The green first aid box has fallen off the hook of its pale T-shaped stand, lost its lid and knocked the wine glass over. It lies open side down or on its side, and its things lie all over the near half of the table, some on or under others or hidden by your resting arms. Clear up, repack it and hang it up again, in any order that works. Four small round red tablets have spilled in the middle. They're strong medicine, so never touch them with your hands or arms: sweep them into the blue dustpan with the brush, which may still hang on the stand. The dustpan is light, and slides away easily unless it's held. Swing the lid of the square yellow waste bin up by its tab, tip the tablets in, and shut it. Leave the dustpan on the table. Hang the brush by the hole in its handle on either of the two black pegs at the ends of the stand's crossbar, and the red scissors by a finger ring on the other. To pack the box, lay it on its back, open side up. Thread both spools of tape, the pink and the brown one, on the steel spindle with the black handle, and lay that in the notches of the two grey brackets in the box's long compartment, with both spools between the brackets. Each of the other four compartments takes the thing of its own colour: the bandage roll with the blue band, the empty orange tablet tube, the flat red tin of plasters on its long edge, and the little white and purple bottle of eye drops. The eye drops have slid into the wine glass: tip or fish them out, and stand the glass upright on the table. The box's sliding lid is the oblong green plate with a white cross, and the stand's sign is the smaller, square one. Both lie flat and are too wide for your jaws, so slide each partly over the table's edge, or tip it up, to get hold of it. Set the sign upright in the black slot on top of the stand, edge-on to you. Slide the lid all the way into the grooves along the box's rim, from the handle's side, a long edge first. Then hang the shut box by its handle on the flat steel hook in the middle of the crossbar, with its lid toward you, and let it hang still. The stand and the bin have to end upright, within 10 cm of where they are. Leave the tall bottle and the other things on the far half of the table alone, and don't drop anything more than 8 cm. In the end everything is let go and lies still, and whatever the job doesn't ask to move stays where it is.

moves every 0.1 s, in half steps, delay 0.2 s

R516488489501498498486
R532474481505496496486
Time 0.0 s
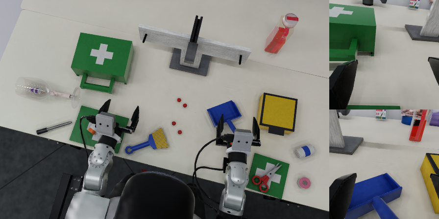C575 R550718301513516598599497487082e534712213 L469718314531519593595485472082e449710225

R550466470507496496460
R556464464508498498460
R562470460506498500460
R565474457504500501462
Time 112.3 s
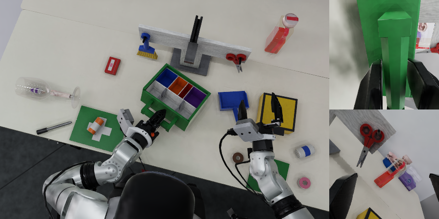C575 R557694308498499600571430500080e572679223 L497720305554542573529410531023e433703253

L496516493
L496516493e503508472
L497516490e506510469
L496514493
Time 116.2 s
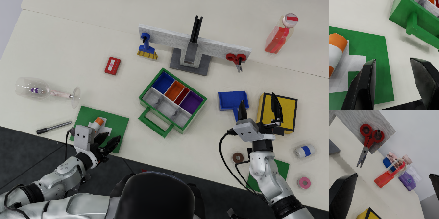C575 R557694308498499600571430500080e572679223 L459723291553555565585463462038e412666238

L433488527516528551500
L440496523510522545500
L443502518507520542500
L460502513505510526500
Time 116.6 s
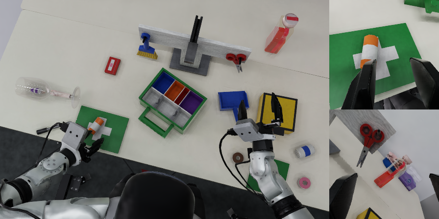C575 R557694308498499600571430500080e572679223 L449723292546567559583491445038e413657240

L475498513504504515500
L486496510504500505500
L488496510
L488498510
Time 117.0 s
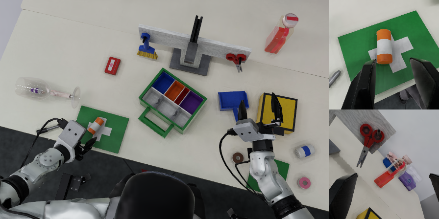C575 R557694308498499600571430500080e572679223 L445723292542571557580499441038e413656240

L488498510
L490498507
L495496504
L497498503
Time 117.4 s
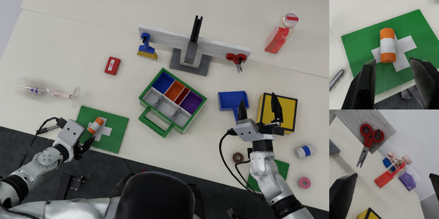C575 R557694308498499600571430500080e572679223 L444724293541571557581500441038e413656240

hold
hold
hold
hold
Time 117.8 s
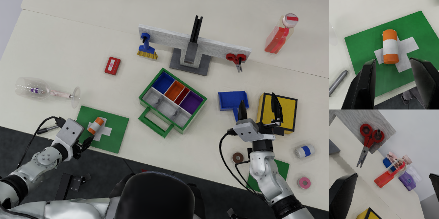C575 R557694308498499600571430500080e572679223 L444723294541570558581501441038e413656240

L508514508
L513524515
L513528517
L502522508
L500518506
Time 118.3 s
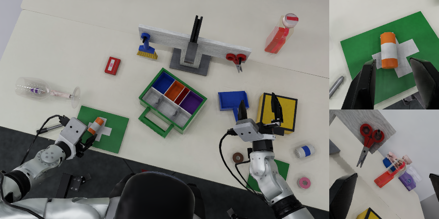C575 R557694308498499600571430500080e572679223 L446726296542570557580502439038e413657245

L500516508
L503514512
L500516508
L497516505
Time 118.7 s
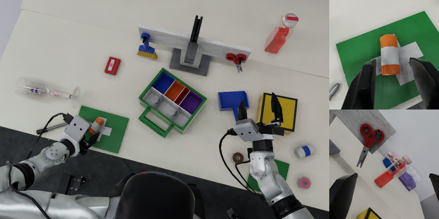C575 R557694308498499600571430500080e572679223 L448728298542570557579501439038e414658250

L494518502498494501500e484532473
L496528493494496502500
L498526484491504507462
L498514492495502505462
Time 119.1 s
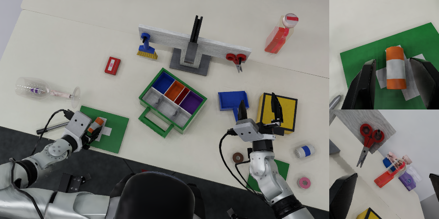C575 R557694308498499600571430500080e572679223 L448730300541569560582501442031e414661251

L498506494497502503476
L499504496497502503480
L499504496497502503480
L499504496497500503480
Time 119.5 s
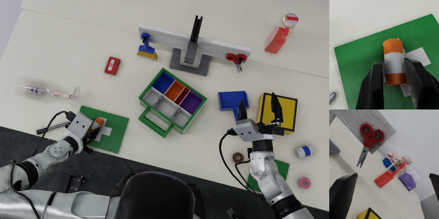C575 R557694308498499600571430500080e572679223 L448730300541569559581501442021e414662250

L499504496
L499504496
L499504496
L499502496
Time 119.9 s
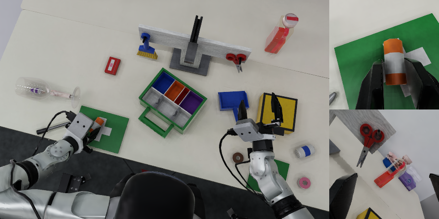C575 R557694308498499600571430500080e572679223 L448730300541569559581502442021e414662250

L499502496
L499502496
hold
hold
L510476507501500498490
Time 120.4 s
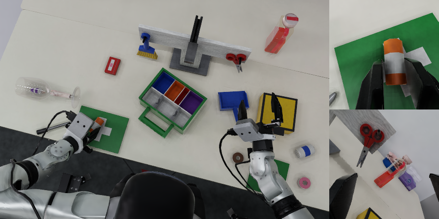C575 R557694308498499600571430500080e572679223 L448730300541570559581502442021e414661251

L519450517503500497490
L523450525507498494490
L521450538516498491490e491506474
L519464538517504495490e498504494
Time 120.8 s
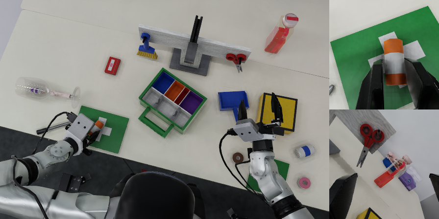C575 R557694308498499600571430500080e572679223 L448729296539574555582499443021e415658252

L507484517508500498490
L503492510
L503492510
L503490510
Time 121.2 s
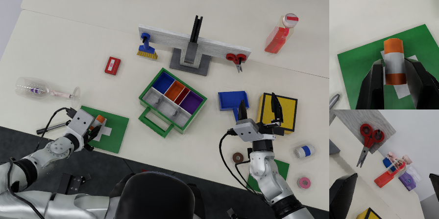C575 R557694308498499600571430500080e572679223 L450726300541571558582500442021e414658250

L502492508
L502494506
hold
hold
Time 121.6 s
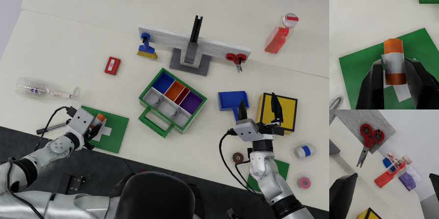C575 R557694308498499600571430500080e572679223 L450725301541569559582501442021e414659249

Le492520477
hold
L498508492
L499512488495504504490
hold
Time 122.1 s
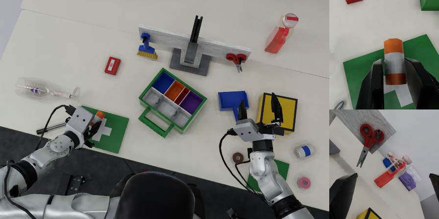C575 R557694308498499600571430500080e572679223 L450725301541570559582501443021e413661247

L501498504
hold
hold
hold
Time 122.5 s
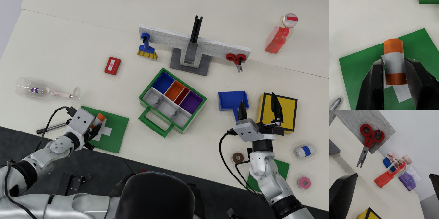C575 R557694308498499600571430500080e572679223 L450725301541569559582501442021e413660247

hold
hold
L518484520505498496490
L535470538509496493490
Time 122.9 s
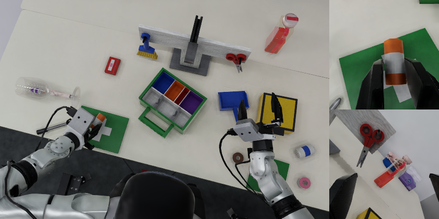C575 R557694308498499600571430500080e572679223 L450725301541569559582501442021e413660248

L549462549508494492490
L536476533504494493490
L532482526498492494490
L536484525496492495490
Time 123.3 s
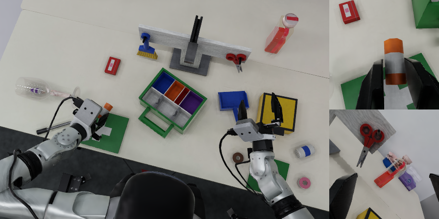C575 R557694308498499600571430500080e572679223 L458717310544562565581503442021e415661253

L548480530497496497490
L531496516494498502490
L537498513493500504490
L547490520495500504490
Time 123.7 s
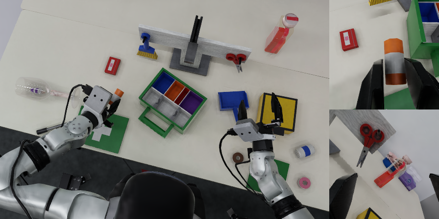C575 R557694308498499600571430500080e572679223 L467712317546558567583500444021e416668258

L563480526496502499490
L542494515493500504490
L544502510491502505490
L557502511493504504490
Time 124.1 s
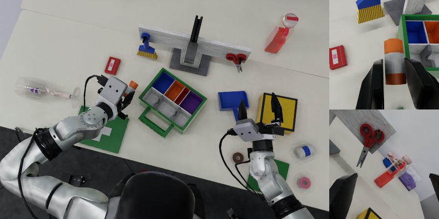C575 R557694308498499600571430500080e572679223 L477708321547558566582499443021e420676265

L574498513493506504490
L551502511493502506490
L552510506492502508490
L552512506492502508490
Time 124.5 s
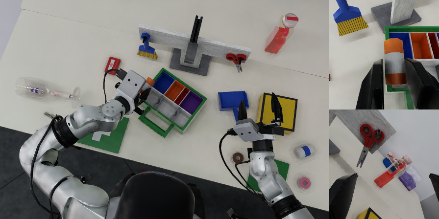C575 R557694308498499600571430500080e572679223 L489708323549561562580498440021e429680274

L557510505492504508490
L541508507494500510490
L524504506497500505490
L521502502499500504490e530514510
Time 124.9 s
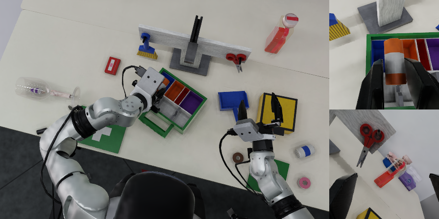C575 R557694308498499600571430500080e572679223 L498710324547566558579499438021e437683280

L519500503499500504490e529514508
L522496506
L513492511503496503490
L517490510502498501490
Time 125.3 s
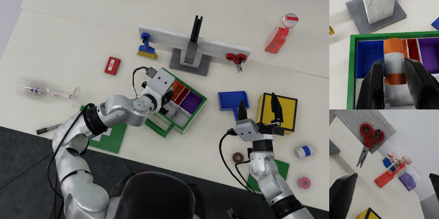C575 R557694308498499600571430500080e572679223 L502713323545570556578499438021e443685282

L518492505
L518494503501502502490
L519494503501502502490
L514492504e520504505
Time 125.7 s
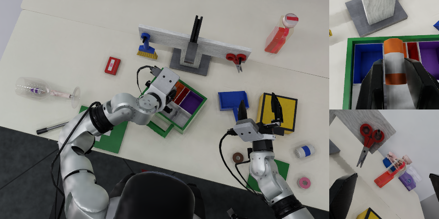C575 R557694308498499600571430500080e572679223 L505714323543571556579500439021e446686283

L509490504e513506501
L502484508
L498484509
L502486506
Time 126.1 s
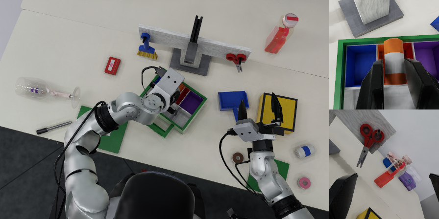C575 R557694308498499600571430500080e572679223 L506715323543572554578501438021e448687283

L504486505
L503488503
L503490503
L502494501
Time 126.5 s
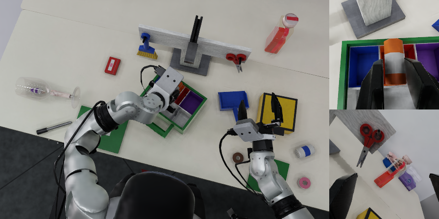C575 R557694308498499600571430500080e572679223 L506714324543572555579501438021e448687283

L502496499
hold
hold
hold
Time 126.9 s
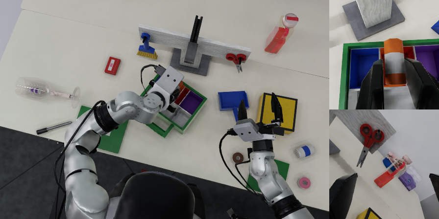C575 R557694308498499600571430500080e572679223 L506713324543571556578501438021e448686283

hold
L498496501495498504490
L498492501490496507490
L498508499488498508490
L499526496491500505490
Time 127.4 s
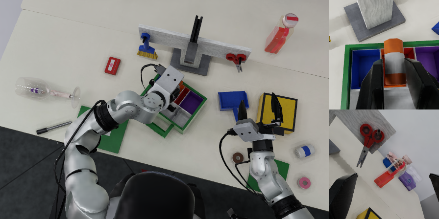C575 R557694308498499600571430500080e572679223 L506711325541572556579502439021e449686284

L499528496e508520492
L501528498e510524491
L499522498
L497520503
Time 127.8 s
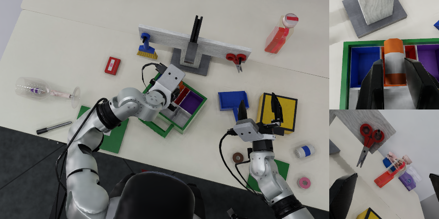C575 R557694308498499600571430500080e572679223 L507715324541575553579500438021e451686284

L498516499
L499516498
L501520496
L501520498
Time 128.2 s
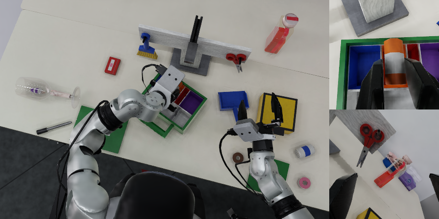C575 R557694308498499600571430500080e572679223 L506717324540574554579501439021e451688283

L501516496498500501514
L499512496498500501505
L501510496
L501508496
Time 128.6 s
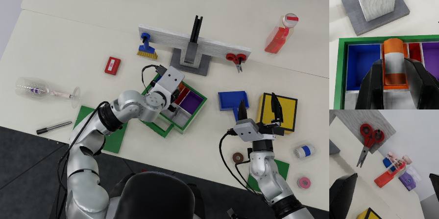C575 R557694308498499600571430500080e572679223 L506718325540574554580501440028e451689283

L501508496
L501508496
L501504498
L499502498
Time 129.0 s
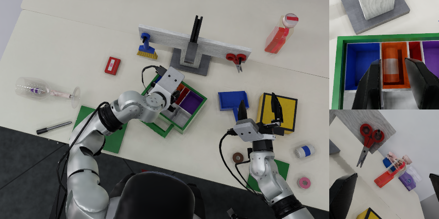C575 R557694308498499600571430500080e572679223 L506719324540575553580501439026e451689283

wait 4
L490480486500506500500
L480462472499514502500
L476456467498528501500
L481460470500540500500
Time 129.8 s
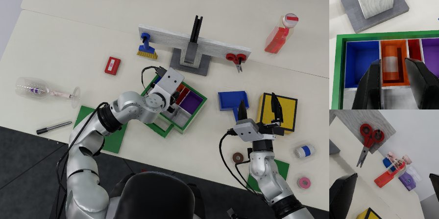C575 R557694308498499600571430500080e572679223 L504717322541575552578502437026e448688282

L458468506507522494519
L430476538512498490519
L400484572519470484519
L391486584522458481509
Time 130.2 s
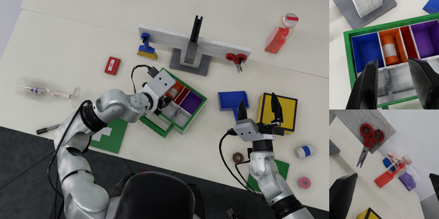C575 R557694308498499600571430500080e572679223 L496712321548574547569501428043e440685280

L384500584526452480505
L381512579526452482500
L381536564527452486500
L384550553530454489500
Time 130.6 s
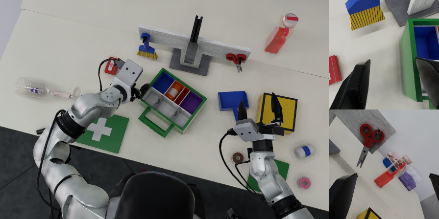C575 R557694308498499600571430500080e572679223 L476716333540565565585500448052e430687272

L398552535527462492500
L409544525526468495500
L443518518518480499500
L470502512511490501500
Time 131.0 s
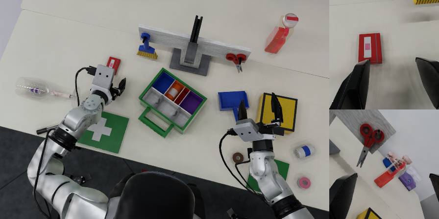C575 R557694308498499600571430500080e572679223 L459727338526554580595500469052e426692264

L488494508504496501500
L490498503
L492496502
L492496502
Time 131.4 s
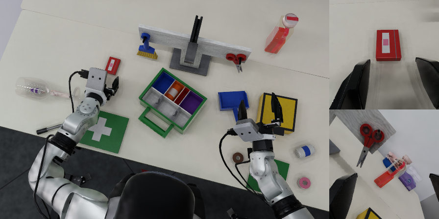C575 R557694308498499600571430500080e572679223 L456728339523551583596501473052e426693262

L494498502
L496500501
hold
hold
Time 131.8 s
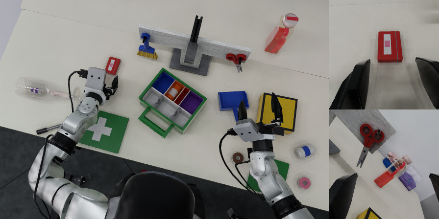C575 R557694308498499600571430500080e572679223 L455728339522551583596501474052e427694262

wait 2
L502510516501502502500
L506516529
L509522533501504502500
L509524525
L508520521
L511516518
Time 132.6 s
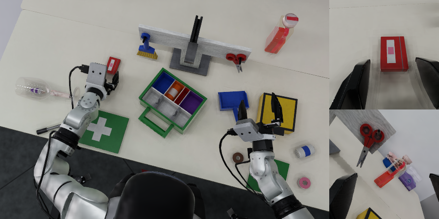C575 R557694308498499600571430500080e572679223 L456730345522550583596502473052e430695266

L511514516
L512512513
L512510513
L512508513
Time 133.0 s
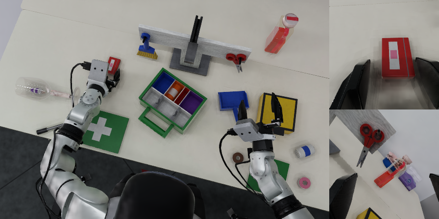C575 R557694308498499600571430500080e572679223 L456732348522551583596502473052e433695268

L511506509
L510504506499504498460
L511502501499504498460
L511500501500504500461
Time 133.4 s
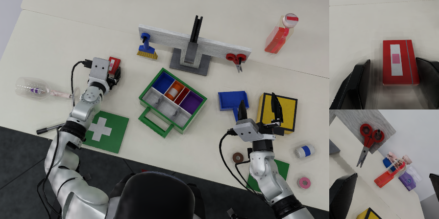C575 R557694308498499600571430500080e572679223 L456733349522551583596502473039e435695269

L513500501500504500466
L510502499500502500466
L508500500500502500466
L506500500
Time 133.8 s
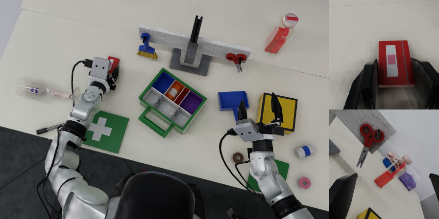C575 R557694308498499600571430500080e572679223 L457733349523550583596502472035e435695270

L506500498
hold
hold
hold
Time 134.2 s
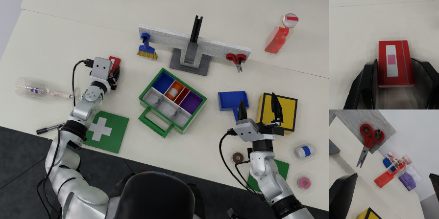C575 R557694308498499600571430500080e572679223 L458733349524551583596502471035e435695270

hold
R453496494499478502491 L509476495500504494490
R406492491496456507491 L518450489501508489490
R367488479496436509494 L546432473500522471490
R357486471496430509500 L570428460502534456490
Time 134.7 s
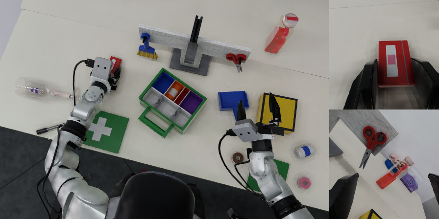C575 R551694308488500599572431508073e572679223 L459731348527550582595500469035e433695269

R356484459496430507500 L589424448503542445490
R357482451496430507500 L593414447507542442490
R378486449498438507500 L593406445508542440490
R397488450498446507500 L590406444506540438490
